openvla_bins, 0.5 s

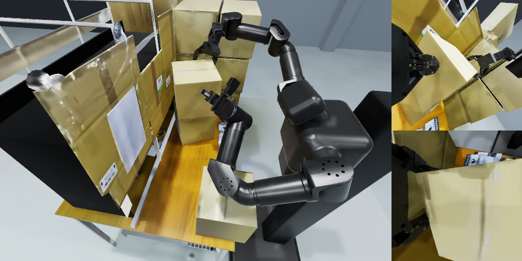R 36 -416 1175, -34 54 77, -94 -11 -34, 102. L 41 -212 974, -39 -46 80, 73 37 57, 0. Camera 1041, 1 -70 -72

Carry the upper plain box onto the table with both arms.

125 162 93 109 135 132 255 110 159 94 115 131 127 0
